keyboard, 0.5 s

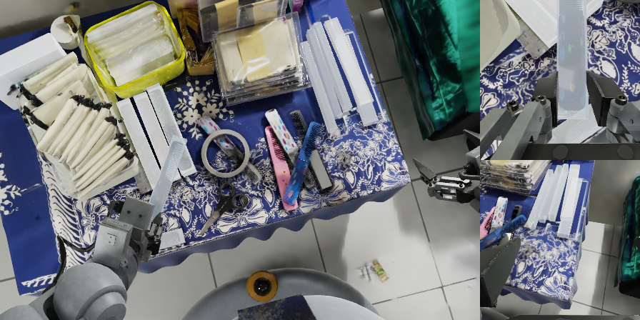R 328 963 217, -40 61 68, 87 2 49, 98. L -160 1092 118, 17 85 50, 95 -1 -30, 27. Camera 1153, 0 98 20, 100 0 0

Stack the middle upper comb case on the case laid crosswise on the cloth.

L> a44 s41 e21 x27
